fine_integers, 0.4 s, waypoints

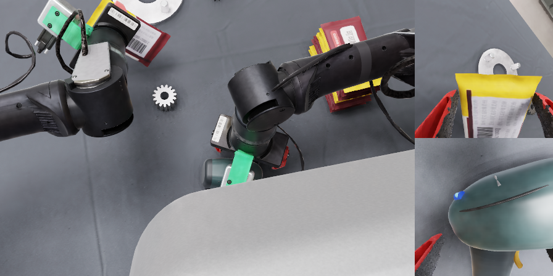R 328 -52 40, -6 1 -100, 51 86 -2, 86. L 545 126 152, 79 -3 -61, 41 -72 56, 66. Camera 156 57 785, 27 -6 -96, -22 -98 0
32817,-5164,3989,-8167,-29735,8,8647,54543,12633,15238,23610,9431,11425,6552

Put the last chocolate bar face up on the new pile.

33172,-4750,12454,-8506,-30070,-4223,8762,51798,10073,18506,24641,5734,4348,2455
